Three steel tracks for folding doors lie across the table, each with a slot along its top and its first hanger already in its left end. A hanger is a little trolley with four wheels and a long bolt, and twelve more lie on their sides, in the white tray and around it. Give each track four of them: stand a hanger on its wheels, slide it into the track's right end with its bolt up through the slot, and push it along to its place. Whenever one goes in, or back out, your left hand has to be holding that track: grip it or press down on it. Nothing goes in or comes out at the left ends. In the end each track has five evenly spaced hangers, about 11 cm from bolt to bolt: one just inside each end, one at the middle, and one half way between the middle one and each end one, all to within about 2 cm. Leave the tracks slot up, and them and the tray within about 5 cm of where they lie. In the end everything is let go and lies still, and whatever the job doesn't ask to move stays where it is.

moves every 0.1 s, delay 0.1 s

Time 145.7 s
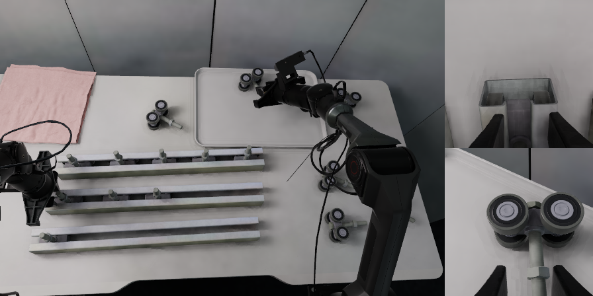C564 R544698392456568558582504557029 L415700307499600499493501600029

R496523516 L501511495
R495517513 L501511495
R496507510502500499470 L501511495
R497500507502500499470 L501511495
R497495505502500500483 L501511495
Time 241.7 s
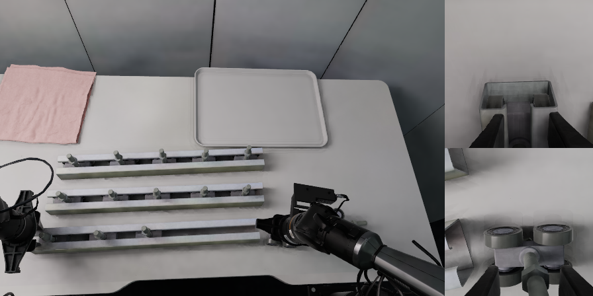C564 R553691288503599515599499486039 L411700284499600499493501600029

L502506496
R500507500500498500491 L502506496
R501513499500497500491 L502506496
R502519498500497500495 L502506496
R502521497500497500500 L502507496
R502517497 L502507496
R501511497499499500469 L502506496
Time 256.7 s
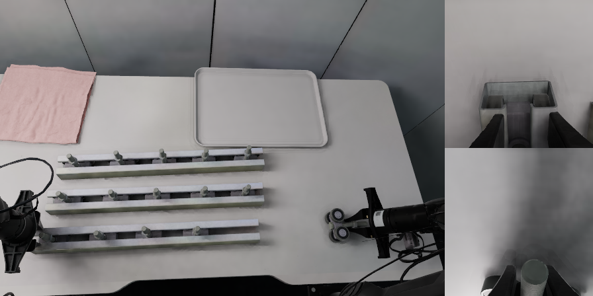C564 R598706296453588509512517402017 L411700284499600499493501600029

R496478502501495495490 L502507496
R491472502501491493490 L502507496
R483474502502485491490 L502506496
R478479500501482489490 L502506496
R476482499503480487490 L502506496
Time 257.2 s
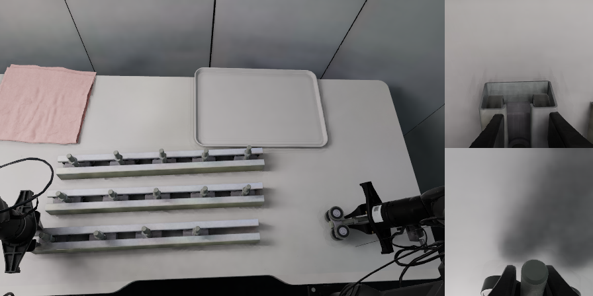C564 R595699297462593505529517406017 L411700284499600499493501600029

R477484499504481486490 L502506496
R479485501506481486490 L502506496
R481485503508482486490 L502506496
R482489503509482486490 L502507496
R483492503509482485490 L502507496
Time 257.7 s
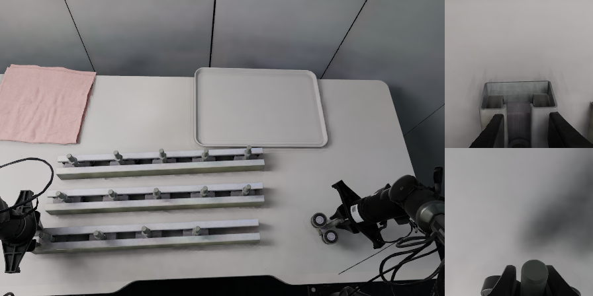C564 R584695296479598502559515420017 L411700284499600499493501600029

R483495505510482485490 L502506496
R483495507511482486490 L502506496
R480494509513482488490 L502506496
R478493511515482489490 L502506496
R477492512516481491490 L502506496
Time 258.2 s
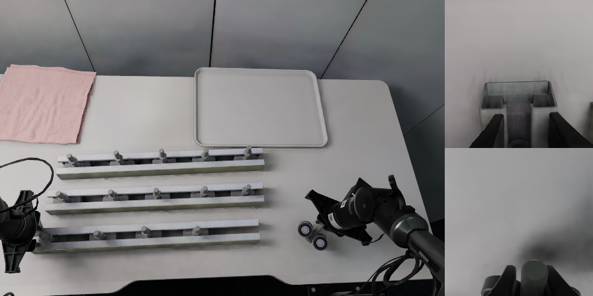C564 R576695295495599509581510443017 L411700284499600499493501600029

R477491512517481492490 L502507496
R479490513518482492490 L502507496
R481490514518482491490 L502506496
R479489515519482493490 L502506496
R476488516520481495490 L502506496
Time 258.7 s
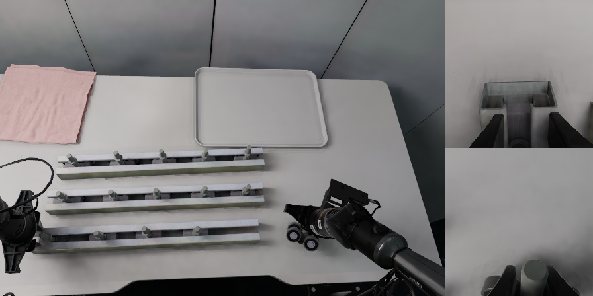C564 R568695296503596527595505470017 L411700284499600499493501600029

R469486515520480499490 L502506496
R464486513519479501490 L502506496
R467491510515483503490 L502506496
R472497507512488504490 L502507496
R482502506508493504490 L502507496
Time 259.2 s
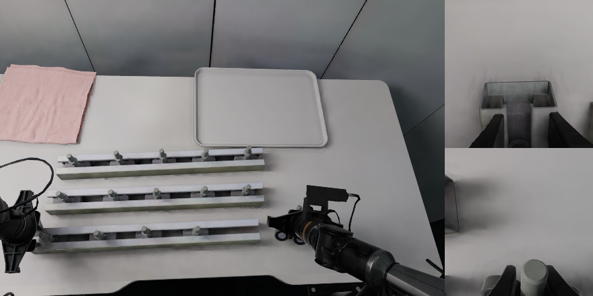C564 R558694298496589545600506497017 L411700284499600499493501600029

R489506505505497504490 L502506496
R493499502500500502523 L502506496
R494492500497502501523 L502506496
R494490491489503499517 L502506496
R496488486486505498500 L502506496
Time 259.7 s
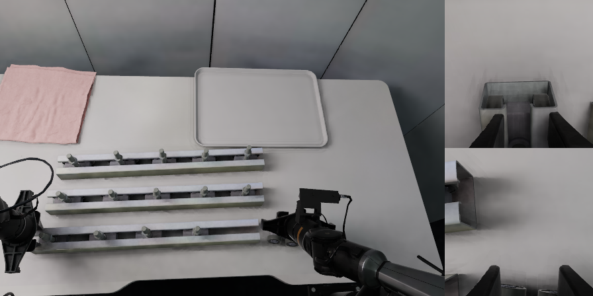C564 R555695297495590543600507497039 L411700284499600499493501600029

R496489485487504498500 L502506496
R496491486488504499500 L502507496
R496492489490503499500 L502507496
R496492492491502499500 L502506496
R497493493492502499500 L502506496
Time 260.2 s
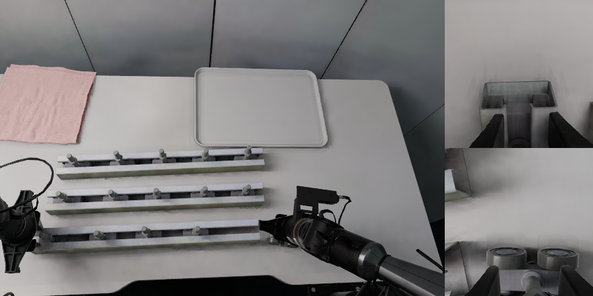C564 R554693291500597526599502490039 L411700284499600499493501600029

R498494493493503499500 L502506496
R498495494493503499500 L502506496
R498495495493503499500 L502506496
R499496498496502500500 L502506496
R499497500 L502507496
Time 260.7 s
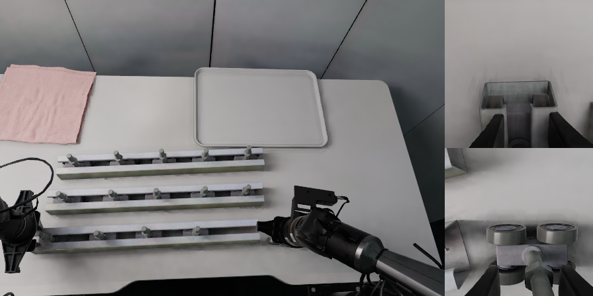C564 R554692287503599515599499487039 L411700284499600499493501600029

R500497502 L502506496
R500497503 L502506496
R500497503 L502506496
R500497503 L502506496
R499497503 L502506496
R499497502 L502507496
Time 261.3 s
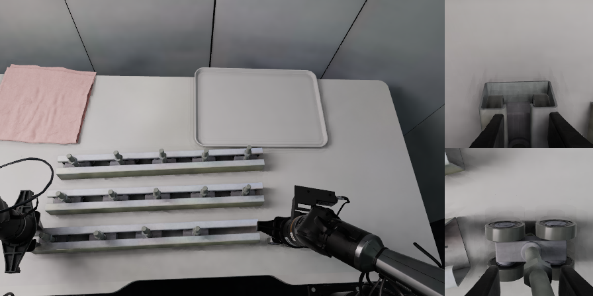C564 R554692288503599515599499486039 L411700284499600499493501600029

R500498501 L502507496
L502506496
L502506496
R501506501500500500491 L502506496
R502512501500499500491 L502506496
R503517501500499500495 L502506496
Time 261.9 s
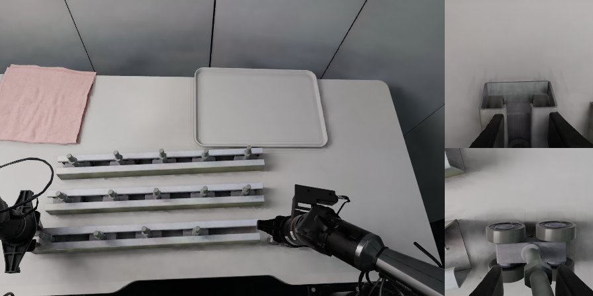C564 R554692288503599515599500485030 L411700284499600499493501600029

R504520500 L502507496
R504516500 L502507496
R502510500500499500470 L502506496
R501506499500499500470 L502506496
R501504499500499499483 L502506496
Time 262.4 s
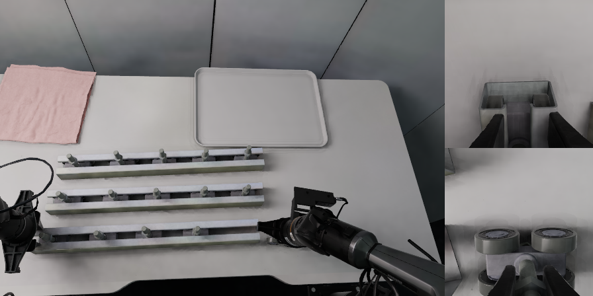C564 R555696288502599515599500486018 L411700284499600499493501600029

R501504499500499500483 L502506496
R501504499500499500483 L502506496
R499499500500501500490 L502507496
R497494501500504500490 L502507496
R494492502500508500490 L502506496
R490490504500512500490 L502506496
R490492504501509501490 L502506496
R493494503501505501490 L502506496
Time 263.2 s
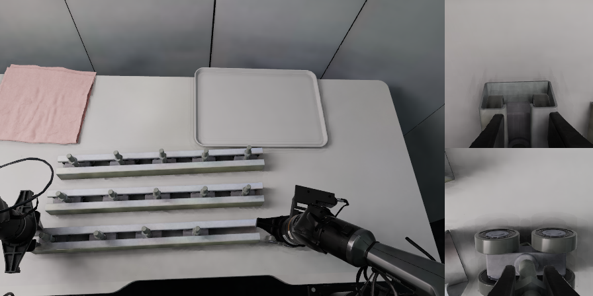C564 R553695289504599514597499477018 L411700284499600499493501600029

R495496502 L502506496
R497497502 L502506496
R496497502 L502506496
R496497502 L502507496
R497498502 L502507496
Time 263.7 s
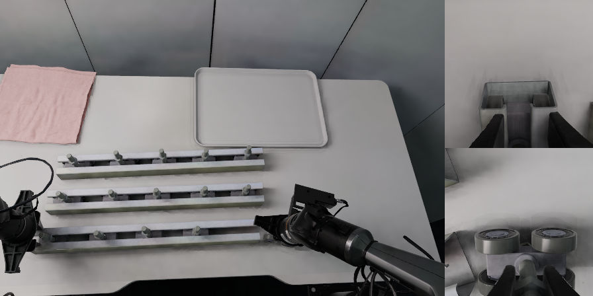C564 R553694289504599515597500476018 L411700284499600499493501600029

R498499501 L502506496
L502506496
L502506496
L502506496
L502506496
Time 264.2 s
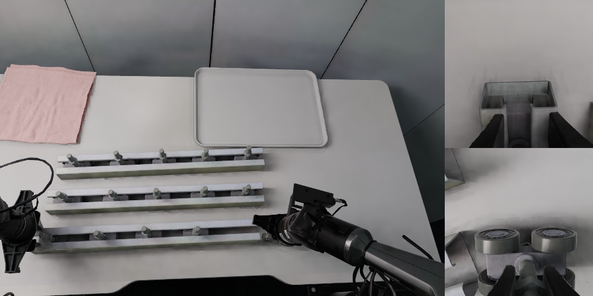C564 R552694289504599515597500476018 L411700284499600499493501600029

R498502500500501500508 L502506496
R496503500500503501500 L502507496
R494504500500503501500 L502507496
R493503500 L502506496
R491502500 L502506496
R490501501 L502506496
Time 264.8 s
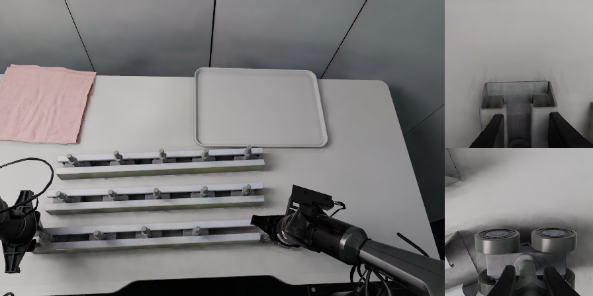C564 R551695288505599513596499472018 L411700284499600499493501600029

R491500502501492501500 L502506496
R492499503502484500500 L502506496
R493499503502480500500 L502506496
R493499503501480500500 L502506496
R492500503501483500500 L502507496
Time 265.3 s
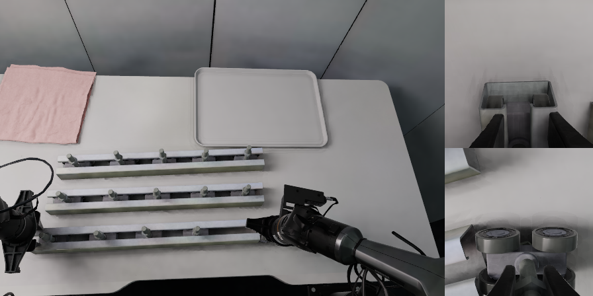C564 R548695289503599515599499487018 L411700284499600499493501600029

R491500503500486500500 L502507496
R492500502500490500500 L502506496
R491500502500492501500 L502506496
R490500502500493501500 L502506496
R489500502500493501500 L502506496
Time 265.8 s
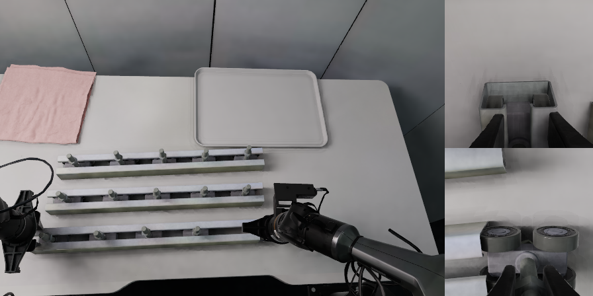C564 R546695290502599515600497501018 L411700284499600499493501600029

R491500501500495501500 L502506496
R491500502500496501500 L502506496
R490500503500497501500 L502506496
R490500503500497501500 L502507496
R489500502 L502507496
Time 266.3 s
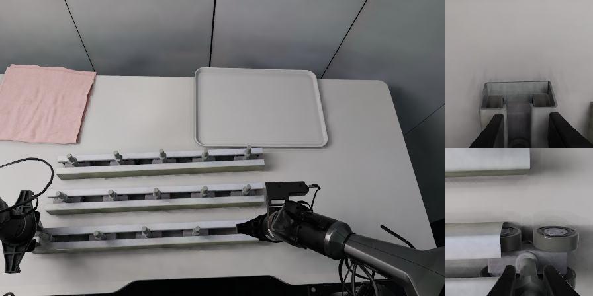C564 R543695291502599515600497506018 L411700284499600499493501600029

R489500501 L502506496
R490500500 L502506496
R491500500 L502506496
R491500500 L502506496
R491500500 L502506496
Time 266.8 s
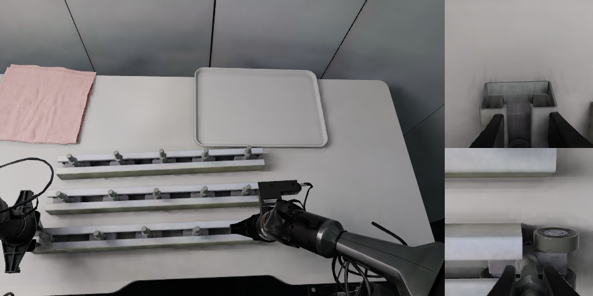C564 R539695291501599515600497508018 L411700284499600499493501600029

R491500500 L502506496
R490500500 L502507496
R491500500 L502507496
R491500500 L502506496
R490500500 L502506496
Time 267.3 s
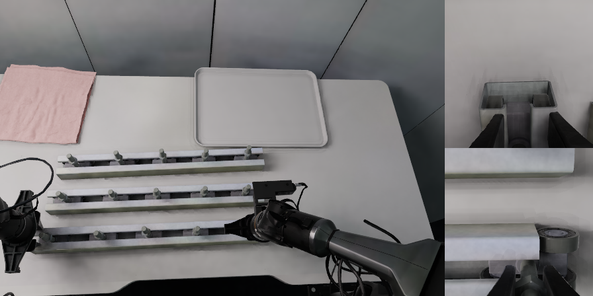C564 R536695291502599515600497508018 L411700284499600499493501600029

R491500500 L502506496
R494500501 L502506496
R497500500 L502506496
R498500500 L502506496
L502506496
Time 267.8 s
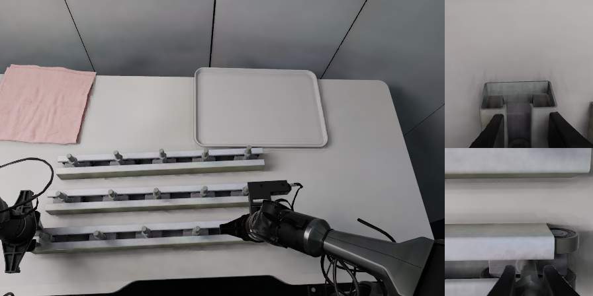C564 R534695291502599515600497508018 L411700284499600499493501600029

L502506496
L502507496
L502507496
L502506496
R493500500501501501514 L502506496
R487499500 L502506496
R482497500500500501496 L502506496
R480496499500499500491 L502506496
R486488495 L502506496
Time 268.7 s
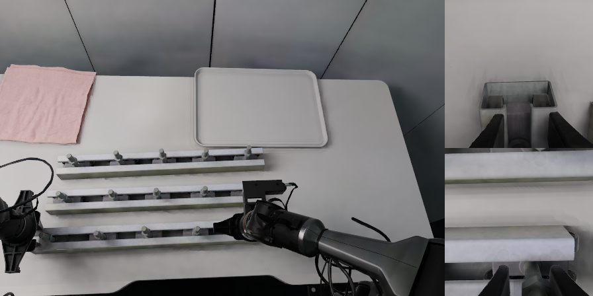C564 R528694291499599517600500508022 L411700284499600499493501600029

R493480491 L502506496
R504471490498501498538 L502507496
R510464490498502499538 L502507496
R523470497498501498522 L499493496
R534478504498501498500 L495479496
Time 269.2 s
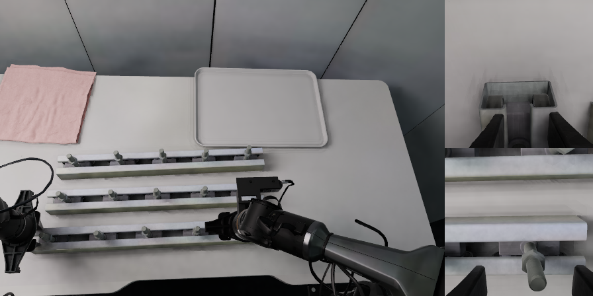C564 R527682289497598517600501507059 L411700284499600499493501600029

R538487508498501497500 L487470495
R538493507498501497500 L481462498
R537497504497500497500 L478461499
R541497503497500497500 L477462498
R544496503497500497500 L476464498
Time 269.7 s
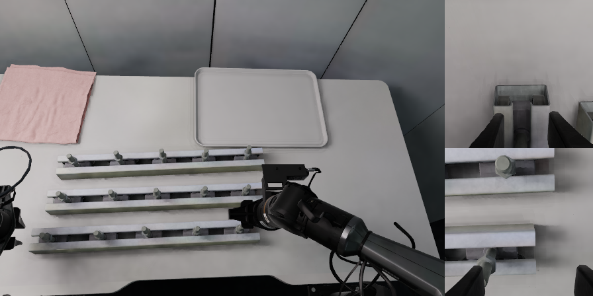C564 R539676295498598517600502505059 L404687283501600498492502600029

R534499500498500498500 L484474498
R531500497498500498500 L492485498
R530500495498500498500 L498492499
R530500495497500498500 L499494500
R525501494497500498500 L499494501
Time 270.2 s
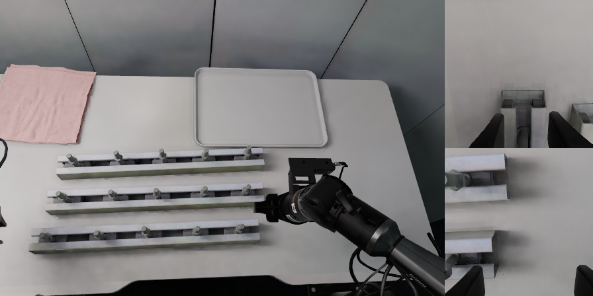C564 R551674297498598518600501503059 L400682282501600497492503600029

R521502493497500498500 L499494501
R518502493497500498500 L499496500
R517502492497500498500 L500497500
R516503492497500498500
R515503492
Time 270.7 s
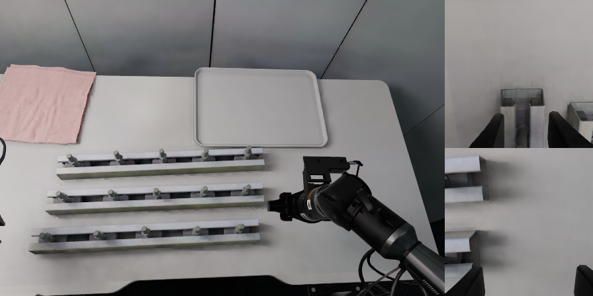C564 R556673297499598518600501503059 L400681283501600498492502600029

R514503492
R514503492
R511503492
R508504493
R506504493
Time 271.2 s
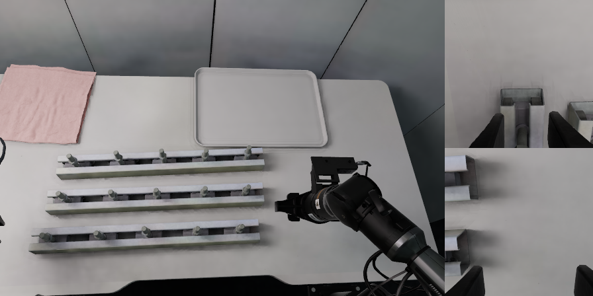C564 R559673297499598517600501503059 L400681283501600498492502600029

R506504493
R506504493
R505504493
R504504494
R502502496
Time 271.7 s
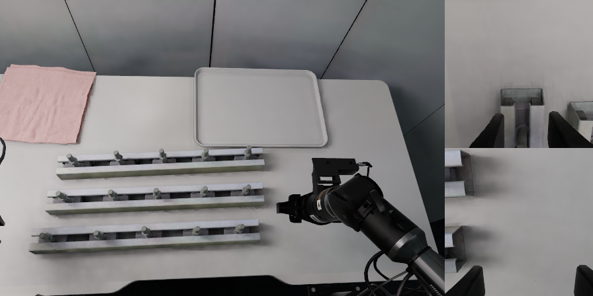C564 R560673295500599516600500503059 L400681283501600498492502600029

R501501498
hold
hold
hold
hold
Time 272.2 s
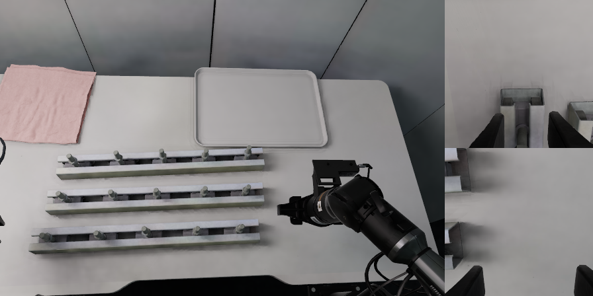C564 R561674295500599515600500503059 L400681283501600498492502600029

hold
hold
hold
hold
hold
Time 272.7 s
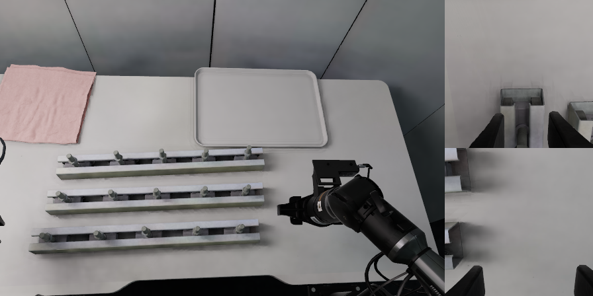C564 R561674295500599515600500503059 L400681283501600498492502600029

hold
hold
hold
hold
hold
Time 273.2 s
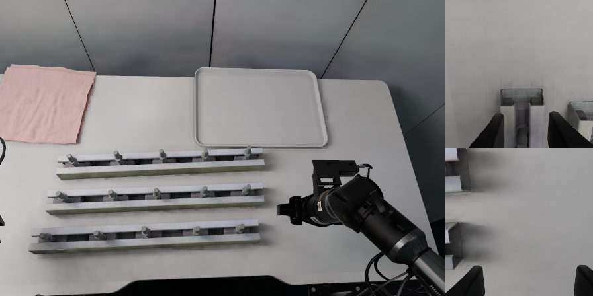C564 R561674295500599515600500503059 L400681283501600498492502600029

done
